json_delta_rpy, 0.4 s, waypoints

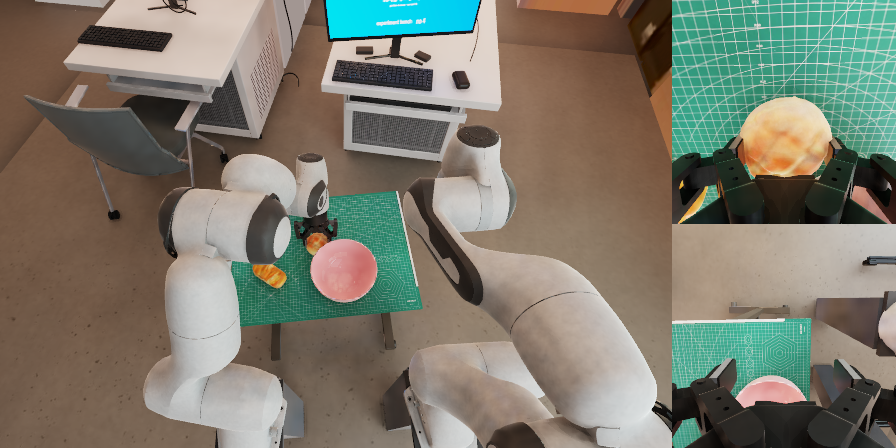R 326 -253 338, -3 -2 -100, -100 -1 3, 85. L 474 56 48, -29 1 -96, 0 -100 -1, 64. Camera -94 14 1134, 50 -2 -86, -6 -100 -2

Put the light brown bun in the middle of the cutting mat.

{"left": {"position": {"x": -7.0, "y": -4.1, "z": -14.5}, "rotation": {"roll": -0.3, "pitch": 0.0, "yaw": 0.1}, "grip": 0.27}}
